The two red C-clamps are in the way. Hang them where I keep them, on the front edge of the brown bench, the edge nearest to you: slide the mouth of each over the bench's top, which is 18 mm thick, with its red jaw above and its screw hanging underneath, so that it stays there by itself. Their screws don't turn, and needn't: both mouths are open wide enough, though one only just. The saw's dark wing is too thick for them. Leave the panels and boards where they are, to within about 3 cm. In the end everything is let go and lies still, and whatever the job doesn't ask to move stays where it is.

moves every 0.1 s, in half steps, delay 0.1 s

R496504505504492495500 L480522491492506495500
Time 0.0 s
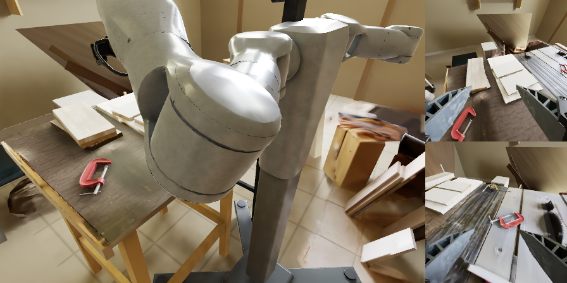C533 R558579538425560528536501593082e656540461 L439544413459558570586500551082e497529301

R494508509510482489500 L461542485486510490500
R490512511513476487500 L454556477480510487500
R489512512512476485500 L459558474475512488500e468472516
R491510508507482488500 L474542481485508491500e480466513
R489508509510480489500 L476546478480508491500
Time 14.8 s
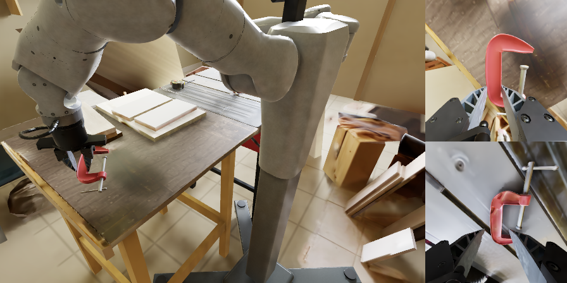C533 R539611564497598519401500484045e603530509 L416600367491599505597508522024e476496326

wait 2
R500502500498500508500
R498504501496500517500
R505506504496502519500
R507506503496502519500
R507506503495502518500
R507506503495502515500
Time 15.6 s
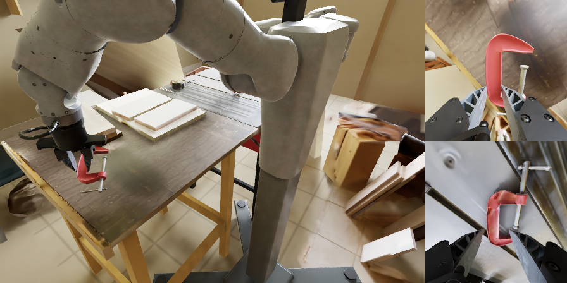C533 R538612564482597516402485484045e608531508 L416600367491599505597508522024e476496326

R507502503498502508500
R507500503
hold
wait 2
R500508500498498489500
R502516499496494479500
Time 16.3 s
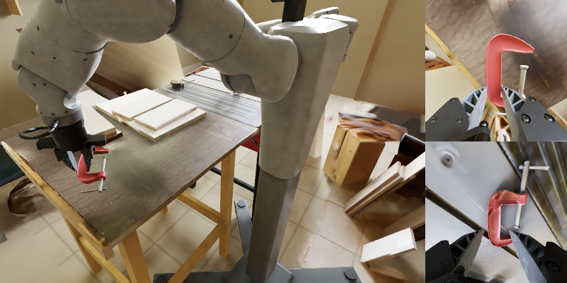C533 R539613564479597515403481485045e610532507 L416600367491599505597508522024e476496326

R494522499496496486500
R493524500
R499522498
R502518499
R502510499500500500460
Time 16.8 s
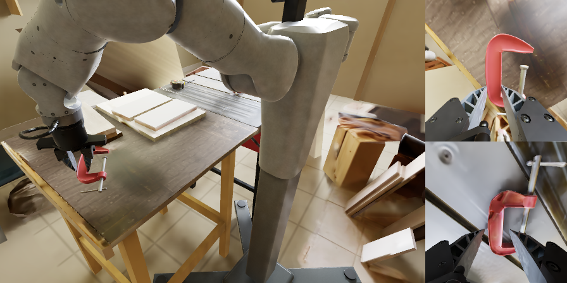C533 R539617564486598512402488484045e605532509 L416600367491599505597508522024e476496326

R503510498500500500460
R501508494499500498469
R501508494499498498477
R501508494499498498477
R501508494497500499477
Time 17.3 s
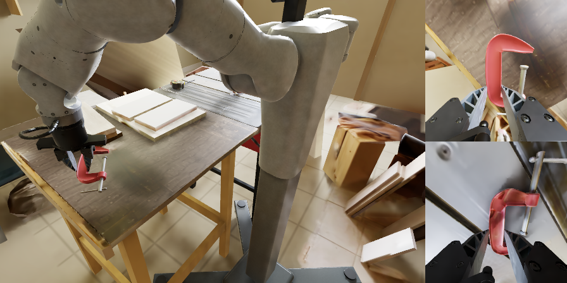C533 R539617565485598513402488484024e605532509 L416600367491599505597508522024e476496326

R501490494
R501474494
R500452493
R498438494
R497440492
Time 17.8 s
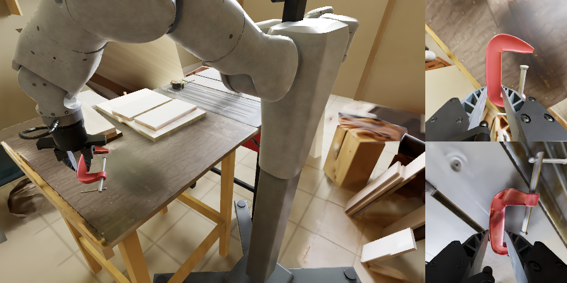C533 R540613563487599511402489484024e606531508 L416600367491599505597508522024e476496326

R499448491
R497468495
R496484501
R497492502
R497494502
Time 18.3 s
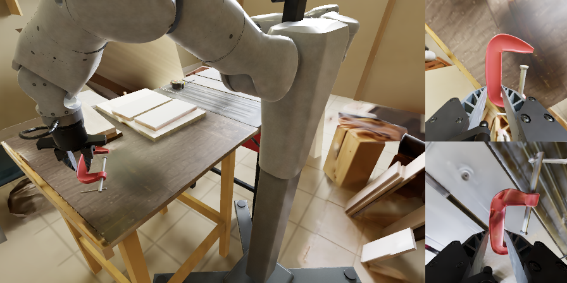C533 R541606561487598512402489484024e609529507 L416600367491599505597508522024e476496326

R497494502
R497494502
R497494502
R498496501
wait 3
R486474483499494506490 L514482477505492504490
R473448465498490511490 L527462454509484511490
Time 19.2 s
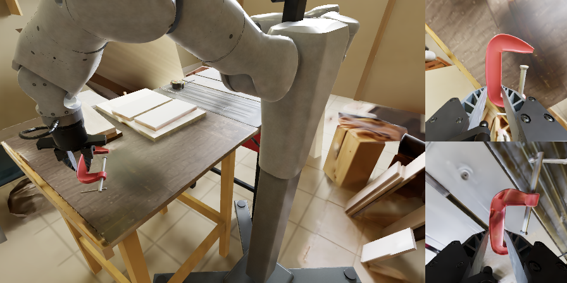C533 R540604561486598512402488483024e610529507 L416599366490599505597508523024e478495325

R463440455495488515490 L529462445511482514490
R465448454495486515490 L528474448511482514490
R467454452495486515490 L533482448511482514490
R481470471497492509490 L520488468508490509490
R479478468495492510490 L518496469508490509490
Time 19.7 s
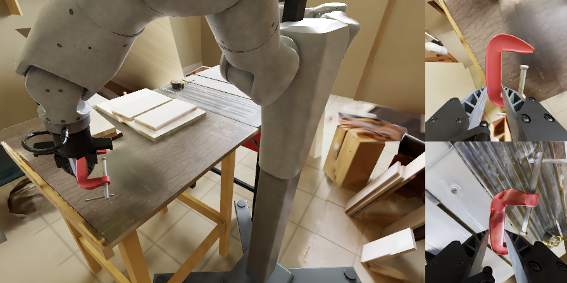C533 R532592550473596505407475475024e614527506 L423593354478597512591516538024e496488318

R471480452492488513490 L522504464510486512490
R460474438491484515490 L530506454511482514490
R474482460495490510490 L521502470508488509490
R474486457493490512490 L519506471508490509490
R467488445491486515490 L520508468511488514490
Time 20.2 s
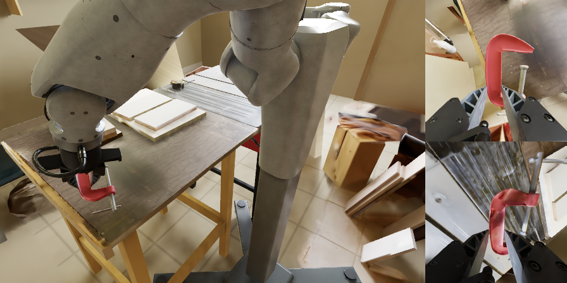C533 R525587539463593497412464468024e616527505 L428593346467593517585521549024e508486315

R459488434489484517490 L530512459511482514490
R476494456492490510490 L520508472508488509490
R477496453492488510490 L519510474508490509490
R470496443490486514490 L521512470511486514490
R463496431488484515490 L530518462513482516490e551516486
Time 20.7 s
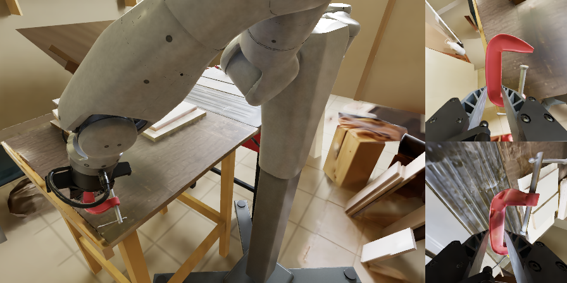C533 R517584527453587486421451462024e617528504 L433596338454586521576526560024e518487313

R478498455492490510490 L520512475508488509490
R477498453492490510490 L517512479508488509490
R469496441489486512490 L520512475510486515490
R464498430487484513490 L529518467511484514490
R476500451492488510490 L519512478508488509490
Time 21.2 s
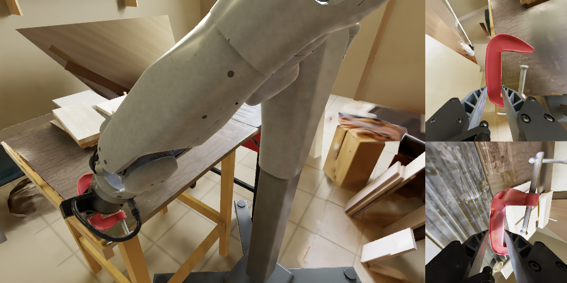C533 R509582513445579473432439459024e617529505 L438599331442578522565529571024e527490311

R477500450492488510490 L519514481507488510490
R470496439489486512490 L520514480508486516490
R465496427487484513490 L527520475510482515490
R477500450491488508490 L518514484508488509490
R479500449491488508490 L517514486508488509490
